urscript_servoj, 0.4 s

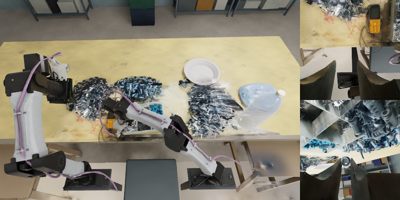R joints 60 142 135 -77 24 -82, 335 69 112, 41 -12 -90, 60 78 17, 14. L joints 10 86 111 -88 5 11, 277 350 316, 46 -1 -89, -3 -100 0, 35. Camera -86 -16 895, 53 1 -85, -1 -100 -2
servoj([1.0466, 2.4699, 2.3574, -1.3474, 0.4274, -1.4230]) # right
rq_move(215) # right
servoj([0.1795, 1.5038, 1.9346, -1.5320, 0.0929, 0.1833]) # left
rq_move(153) # left

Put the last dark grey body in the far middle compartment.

servoj([0.8163, 2.7344, 2.8200, -1.5878, -0.0163, -1.0227]) # right
rq_move(255) # right
rq_move(151) # left
